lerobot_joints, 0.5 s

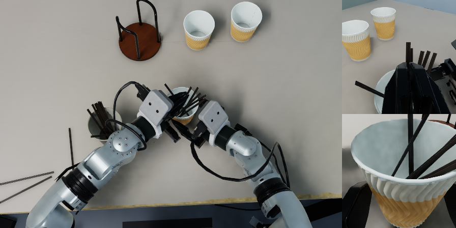R joints -41 -39 46 29 45 -7 26, 379 -44 39, 60 76 -26, 79 -62 0, 62. L joints -48 26 -43 6 -42 17 0, 385 -41 112, 68 -70 -20, -72 -69 -1, 3. Camera 65 -18 939, 32 0 -95, 1 -100 0
{"right_j1.pos": -41.0, "right_j2.pos": -38.9, "right_j3.pos": 45.9, "right_j4.pos": 29.3, "right_j5.pos": 44.8, "right_j6.pos": -6.8, "right_j7.pos": 26.5, "right_grip.pos": 76, "left_j1.pos": -48.0, "left_j2.pos": 26.0, "left_j3.pos": -42.9, "left_j4.pos": 6.2, "left_j5.pos": -41.9, "left_j6.pos": 16.8, "left_j7.pos": -0.1, "left_grip.pos": 4}

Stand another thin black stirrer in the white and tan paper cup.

{"right_j1.pos": -41.0, "right_j2.pos": -38.9, "right_j3.pos": 45.9, "right_j4.pos": 29.3, "right_j5.pos": 44.8, "right_j6.pos": -6.8, "right_j7.pos": 26.5, "right_grip.pos": 72, "left_j1.pos": -47.8, "left_j2.pos": 25.5, "left_j3.pos": -43.5, "left_j4.pos": 5.4, "left_j5.pos": -41.3, "left_j6.pos": 16.4, "left_j7.pos": 0.2, "left_grip.pos": 0}
